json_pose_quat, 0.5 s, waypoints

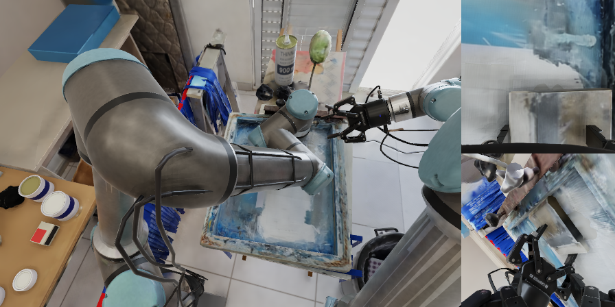R 582 -80 133, -13 88 -46, -57 -44 -69, 61. L 576 14 18, 26 2 -96, 96 7 26, 88. Camera 58 16 775, 49 24 -84, 25 -96 -13
{"right": {"position": [0.582, -0.080, 0.133], "rotation": [0.477, -0.823, 0.225, 0.210], "gripper": 0.061}, "left": {"position": [0.576, 0.014, 0.018], "rotation": [0.089, 0.674, 0.727, 0.098], "gripper": 0.088}}

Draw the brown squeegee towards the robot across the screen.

{"right": {"position": [0.582, -0.080, 0.132], "rotation": [0.477, -0.823, 0.224, 0.210], "gripper": 0.062}, "left": {"position": [0.580, 0.016, 0.019], "rotation": [0.090, 0.679, 0.722, 0.097]}}
